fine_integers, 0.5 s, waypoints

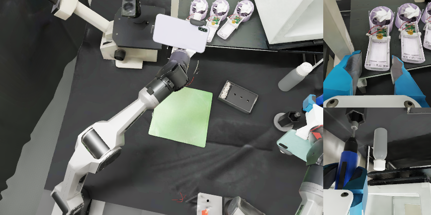R 339 -480 213, 65 -35 -67, 45 89 -2, 31. L 587 -75 179, 84 -18 -51, -21 -98 1, 43. Camera 58 -14 881, 33 2 -94, 7 -100 0
33901,-47980,21251,5319,22578,-2651,3129,58665,-7450,17880,26266,-2761,14885,4265

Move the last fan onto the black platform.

33901,-47980,21251,5328,22577,-2658,0,58799,-7499,17628,26100,-2914,15151,0
